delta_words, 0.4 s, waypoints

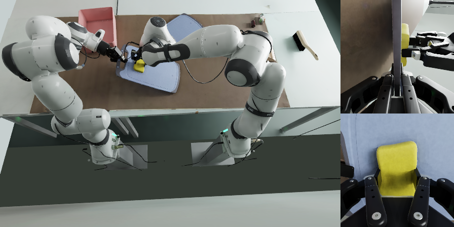R -174 921 675, -37 93 4, 92 38 -10, 51. L -259 905 684, 86 39 -33, 40 -92 -5, 9. Camera 1041, 1 93 36, 100 -1 0

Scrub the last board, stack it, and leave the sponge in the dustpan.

R right 188 down 81 near 25 tipright 1 close 40 L right 1 tipaway 0 close 8
